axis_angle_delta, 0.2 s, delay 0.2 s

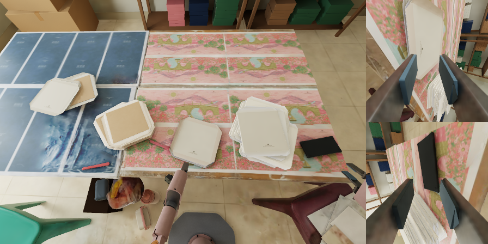R 442 -520 104, 79 -3 -61, -61 1 -79, 32. L 435 108 97, 81 -24 -53, 51 -16 85, 26. Camera 318 93 757, 44 4 -90, 3 -100 -3

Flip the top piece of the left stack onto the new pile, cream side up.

right position: 0.0 0.0 0.0; rotation: 0.50 -0.18 0.85 0.1; gripper: 3.3
left position: -0.8 0.2 0.8; rotation: -0.98 0.17 0.04 0.2
